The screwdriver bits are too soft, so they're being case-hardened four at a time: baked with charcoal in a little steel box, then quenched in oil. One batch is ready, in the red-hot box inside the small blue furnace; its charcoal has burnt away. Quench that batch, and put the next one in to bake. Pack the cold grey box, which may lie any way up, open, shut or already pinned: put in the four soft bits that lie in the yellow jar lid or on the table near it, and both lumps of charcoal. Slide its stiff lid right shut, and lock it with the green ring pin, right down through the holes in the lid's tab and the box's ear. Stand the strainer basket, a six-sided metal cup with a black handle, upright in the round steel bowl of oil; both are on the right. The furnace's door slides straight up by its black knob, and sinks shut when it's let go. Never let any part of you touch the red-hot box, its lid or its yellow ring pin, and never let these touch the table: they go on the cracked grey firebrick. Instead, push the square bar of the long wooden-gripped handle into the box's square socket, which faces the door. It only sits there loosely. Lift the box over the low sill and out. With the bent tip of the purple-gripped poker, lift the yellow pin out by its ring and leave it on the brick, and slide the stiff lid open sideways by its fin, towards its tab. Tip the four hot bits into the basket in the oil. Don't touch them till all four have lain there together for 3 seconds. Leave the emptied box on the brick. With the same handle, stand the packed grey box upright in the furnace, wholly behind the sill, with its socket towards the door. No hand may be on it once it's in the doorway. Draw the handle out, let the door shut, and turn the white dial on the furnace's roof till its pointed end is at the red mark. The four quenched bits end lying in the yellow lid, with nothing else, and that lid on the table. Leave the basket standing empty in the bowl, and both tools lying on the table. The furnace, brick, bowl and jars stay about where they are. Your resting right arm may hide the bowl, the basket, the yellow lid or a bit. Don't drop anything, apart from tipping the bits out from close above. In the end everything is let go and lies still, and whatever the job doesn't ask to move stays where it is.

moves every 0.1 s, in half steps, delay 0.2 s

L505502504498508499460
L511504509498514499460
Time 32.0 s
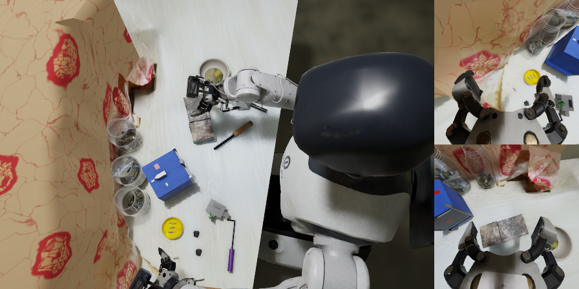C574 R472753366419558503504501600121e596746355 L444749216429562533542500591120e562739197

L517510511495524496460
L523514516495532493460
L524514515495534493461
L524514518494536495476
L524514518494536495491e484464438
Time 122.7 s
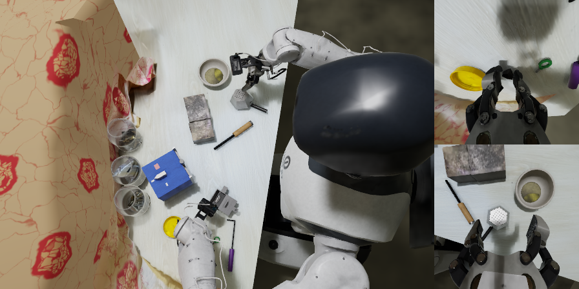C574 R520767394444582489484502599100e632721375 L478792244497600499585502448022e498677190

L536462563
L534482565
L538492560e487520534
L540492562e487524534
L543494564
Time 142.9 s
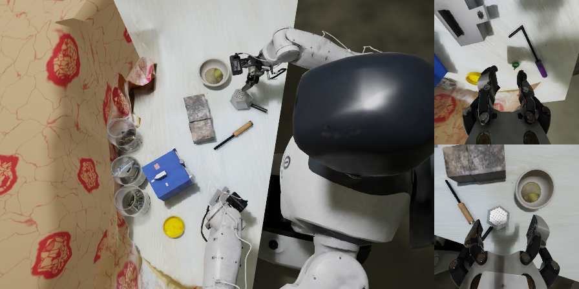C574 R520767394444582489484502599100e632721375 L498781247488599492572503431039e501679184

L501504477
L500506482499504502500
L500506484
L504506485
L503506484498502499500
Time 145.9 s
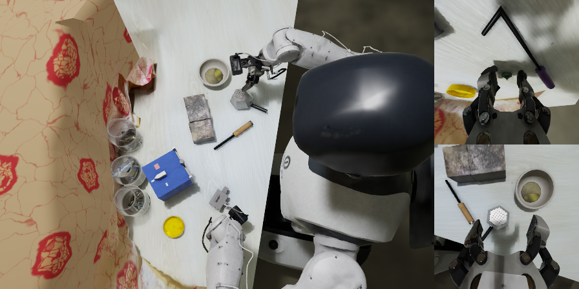C574 R520767394444582489484502599100e632721375 L498796239487599490567502426025e503685183

L497500500499500502479
L497500500499500502479
L498502499500500500479
L498502499
hold
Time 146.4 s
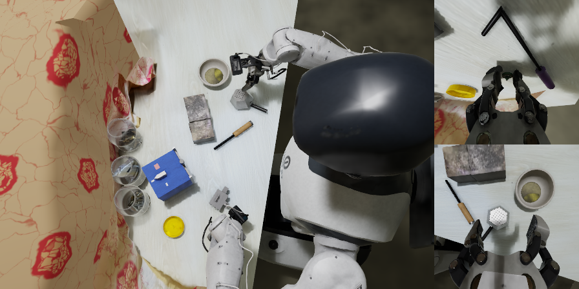C574 R520767394444582489484502599100e632721375 L498796239486599490568502426021e503685183

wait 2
L498476499
L498452499
L498444512508492496490
L501450521515484492490
L500470518513484490490
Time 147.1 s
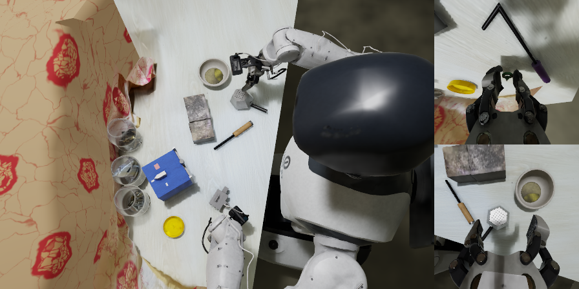C574 R520767394444582489484502599100e632721375 L498789239489599491570501428021e505682180

L500486516512488492490
L502492517515484489490
L502492520517478488490
L501492521520476488490
L505492522523476488490
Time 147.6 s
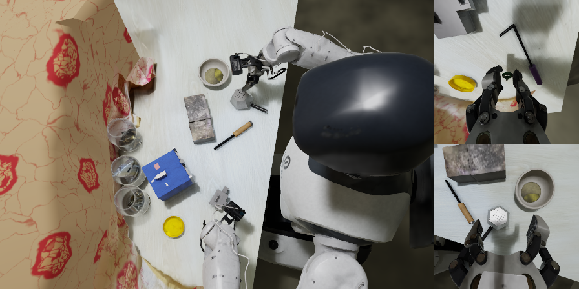C574 R520767394444582489484502599100e632721375 L499785243499600503579502439021e508680175

L502492523523474488490
L505492522523474488490
L503494521525476489490
L506494521525476489490
L505494519523474491490
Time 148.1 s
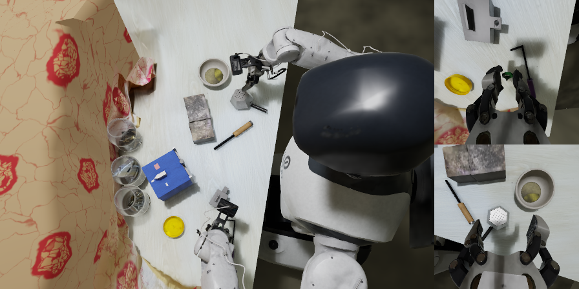C574 R520767394444582489484502599100e632721375 L501783249508596528592503461021e514680169

L505492522523474491490
L505494519522478492490
L504496517519482495490e528512482
L504496514518482497490e527512483
L507496514518482497490
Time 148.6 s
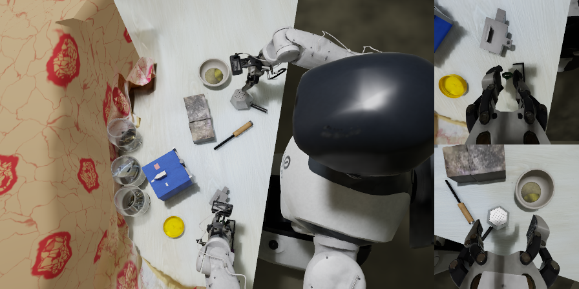C574 R520767394444582489484502599100e632721375 L502782254507588547598503481021e520681164

L509494518521480497490
L511492522525478498490
L513494522527476499490
L513496522524476499490
L516496521524478499490
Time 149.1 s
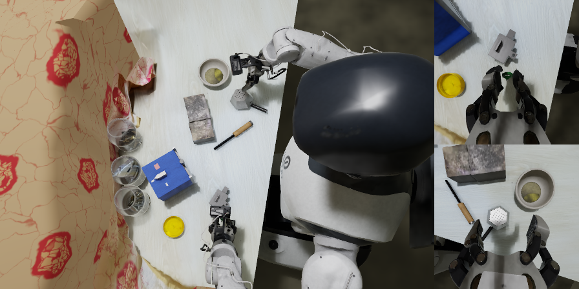C574 R520767394444582489484502599100e632721375 L502780259495574567600504504021e526683160

L515494523527478502490
L516496521527476502490
L516498521526476501490
L515498520524478502490
L513498522525478505490
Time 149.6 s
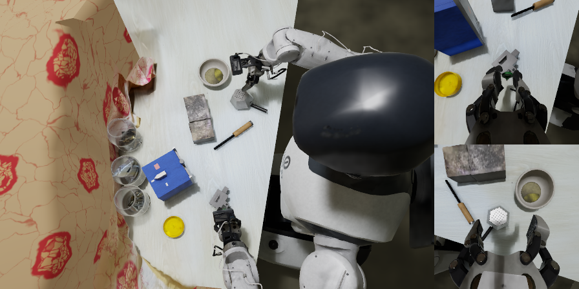C574 R520767394444582489484502599100e632721375 L504778264478557579597503525021e528687160

L513498522523476506490
L515500520520480504490
L514500514514488502490
L506506508507494501490e509524505
L502512504504496501490
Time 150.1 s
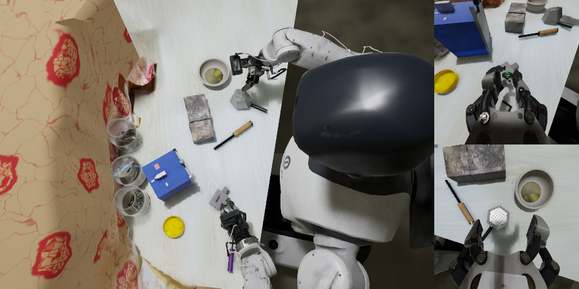C574 R520767394444582489484502599100e632721375 L506777269459538583590501544021e528696163

L502514504
L502516504503496503490
L501512506504496501490
L502508504
hold
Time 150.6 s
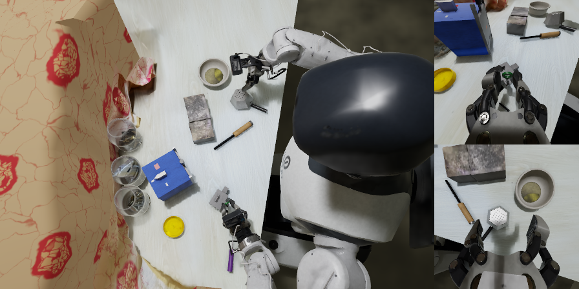C574 R520767394444582489484502599100e632721375 L507780270455534583588501548021e529701164

hold
hold
L499506502497500497490
L499514502495498496490
L499508502
hold
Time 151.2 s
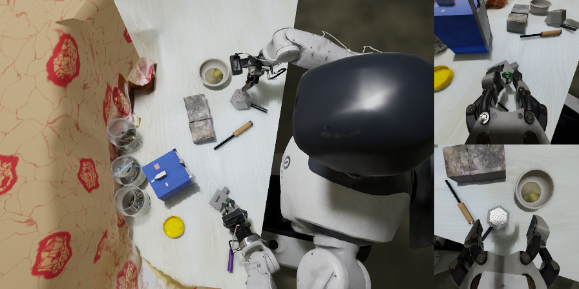C574 R520767394444582489484502599100e632721375 L507782270455535582588499548021e529702165

L500508500
L500514500
L500514500
L500514500
L499510502
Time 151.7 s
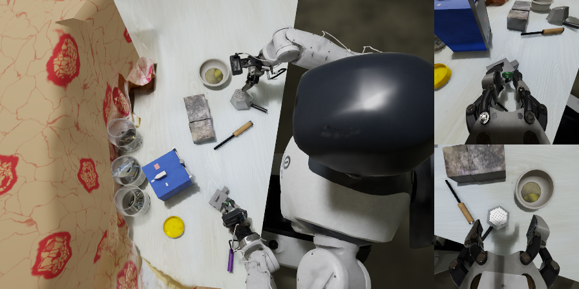C574 R520767394444582489484502599100e632721375 L507784270455536582587500549021e529704166

L500510500
L500512500
L500510500
L501510498
L501508496
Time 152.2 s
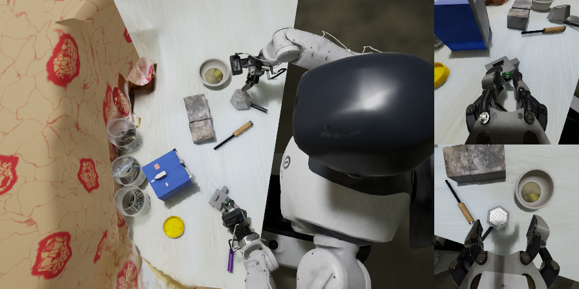C574 R520767394444582489484502599100e632721375 L507786271455534582587500548021e529705167

L501508496
L501508496
L501508496
L501508496
L501508496
L501508496
L501508496
L501508496
L501508496
L501508496
L501508496
R510506498493506499460 L501506496
R519514495487512497460 L501502496
R535524493480516493460 L501502496497500497515
R545528490474520494460 L500502497498500499515
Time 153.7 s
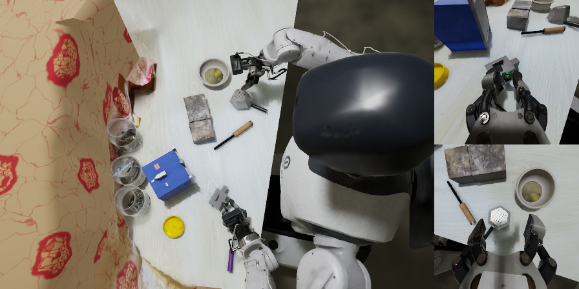C574 R522768393444582488488506599068e633721372 L507786271455535582587499548021e529705167

R550532493473522495471 L507490485500500500512
R550532493473522495486 L513476475
R550532490472524493500 L513460469494500498500
R550532487472524493500 L507446470491498495500
R547532482474522494500 L490432481485496493500
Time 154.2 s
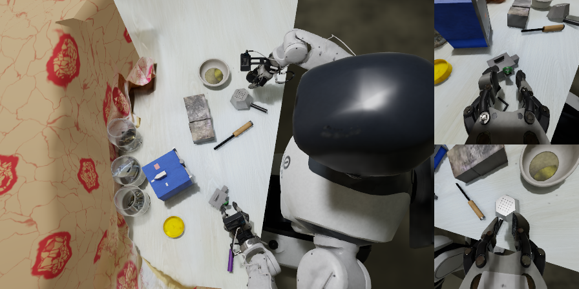C574 R532775390444580479505528596028e638721365 L508784266455538581587499549034e530701164

R546532479475524492500e524484468 L478428492479496491500
R530520486484514494500e517484486 L481442505491498495500
R532522480484514494500 L482454506494498498500
R534526471480520493500 L487464500488498495500
R529522477484516494500 L488464505
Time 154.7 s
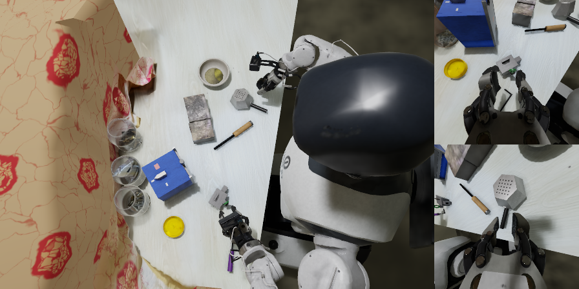C574 R542781386444578473523546586028e643719357 L506771262456552573586500551034e535687157

R522516480488512495500 L493480505
R521516478488512495500 L497494503
R521514478488512498500 L499496504
R517512483491510498500 L499494504
R513510487493506496500 L499496502
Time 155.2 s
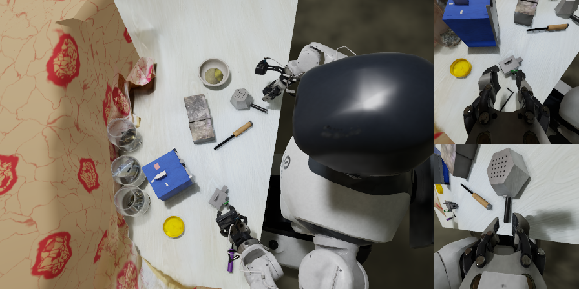C574 R549786380443577471536555575028e645718350 L505767261456555571586501552034e536684155

R509508489494506498500 L499496502
R510508491494506498500
R512508489494506498500
R510508491494506498500
R509508489494506498500
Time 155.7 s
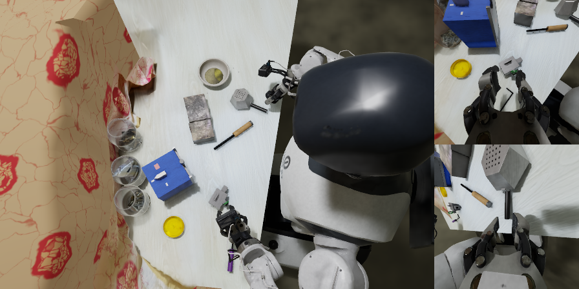C574 R552788377443576470542559569028e646717346 L505767262456555571586501552034e536684156

R506506492
R504502495
hold
hold
hold
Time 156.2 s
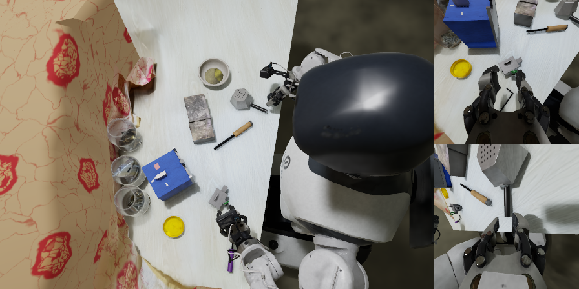C574 R553789375443576470544560567028e646717344 L505767262456555571586501552034e536684155

R494516495
R489530491
R488526493
R487520494
R487518494
R488514495
R490510497
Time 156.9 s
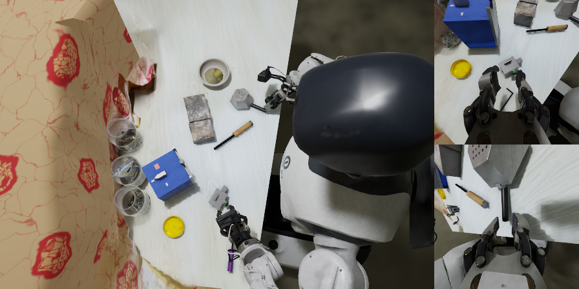C574 R551796373443576470544560567028e645720344 L505767262456555571586501552034e536684155

R491510498
R490512497
R488512498
R493506499500500500491
R496502502500500500491
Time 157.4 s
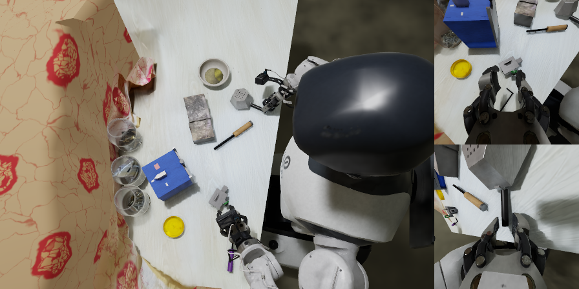C574 R549798372443576470544560566028e643721344 L505767262456555571586501552034e536684155

R499500502500500500495
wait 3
R497502500
R496506499
R496504499500500500480
R497502500500500500480
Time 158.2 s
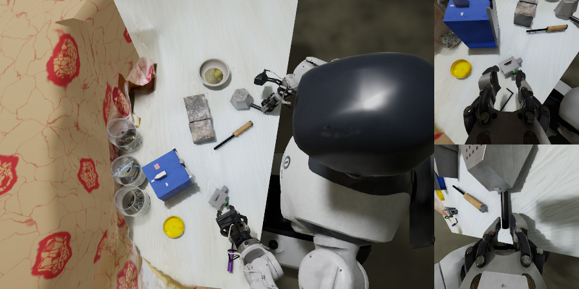C574 R548799372443576469544560566020e643722345 L505767262456555571586501552034e536684155

R500502500500500500485
R500502500500500500485
R500502500500500500485
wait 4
R502480504503500500490
R503460505504498498490
R506460521514492493490
R507470535526488488490
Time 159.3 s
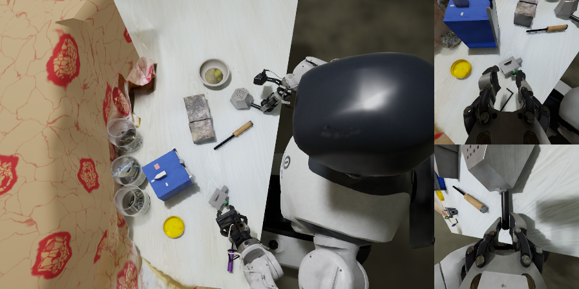C574 R548797373443576470545560567016e643722345 L505767262456555571586501552035e536684155

R508476543530486486490
R508478540530484486490
R509480542531484484490
R509480542531484484490
R508478543531484484490
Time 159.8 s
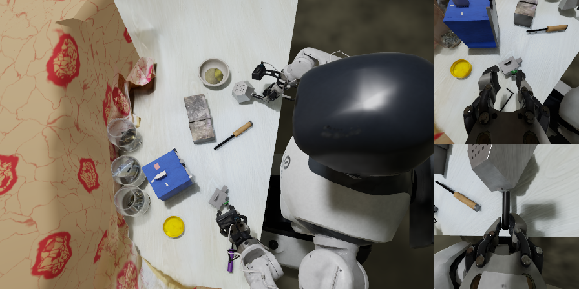C574 R551790384457589486542533584016e644718353 L505767262456555571586501552035e536684155

R508478543531484484490
R507480542531482487490
R507480542530482486490e502466551
R507480542530484486490e500464557
R507480542531482484490
